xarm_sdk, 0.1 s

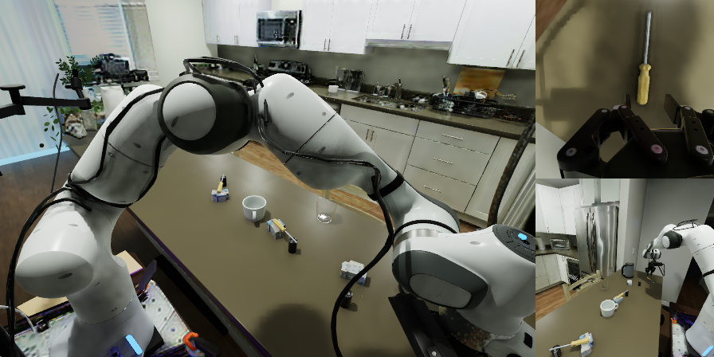R 389 -553 62, 0 0 -100, 69 72 0, 50. Camera -17 -497 628, 62 61 -49, 71 -71 2
arm.set_servo_cartesian([389.3, -553.4, 62.0, 179.7, 0.1, 136.4])
arm.set_gripper_position(481)

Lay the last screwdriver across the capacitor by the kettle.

arm.set_servo_cartesian([388.6, -551.4, 37.6, 179.7, 0.0, 136.2])
arm.set_gripper_position(478)
